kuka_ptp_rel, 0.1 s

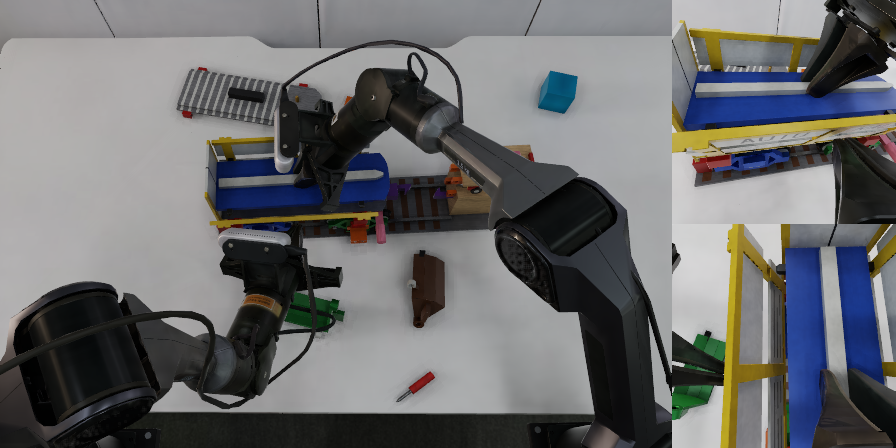R joints 33 132 -107 29 56 -73, 386 53 128, -3 50 -86, 100 4 0, 14. L joints -63 113 -28 -50 -61 -3, 293 61 128, 88 -24 -40, -18 -97 18, 0. Camera 11 5 845, 38 0 -92, -2 -100 -1

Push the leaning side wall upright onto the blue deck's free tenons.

R: PTP_REL {A1 -0.04, A2 0.13, A3 -0.25, A4 -0.03, A5 0.16, A6 0.09}
R: GRIP(0.0)
